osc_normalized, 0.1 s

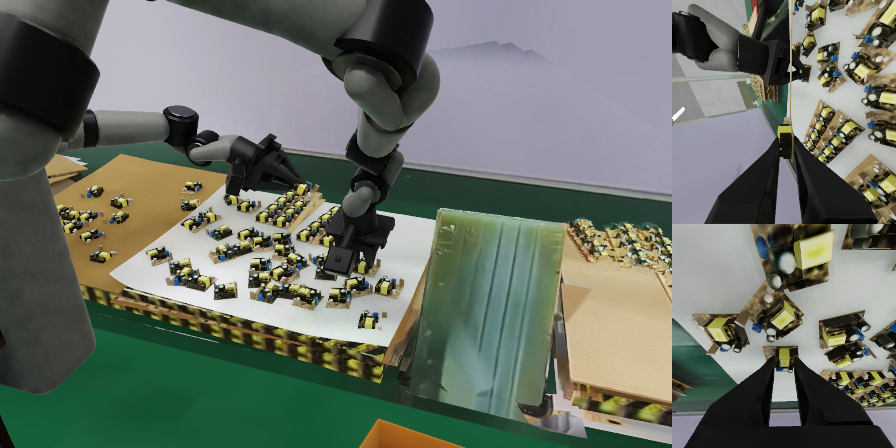R 406 -309 22, 25 -2 -97, 10 100 0, 23. L 464 -166 127, 4 -91 -42, -2 42 -91, 16. Camera -343 -499 522, 83 27 -48, 31 -95 0

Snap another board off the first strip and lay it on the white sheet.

[-0.002, -0.001, -0.001, 0.000, 0.000, 0.000, 0.21, 0.000, 0.000, 0.000, 0.000, 0.000, 0.000, 1.00]
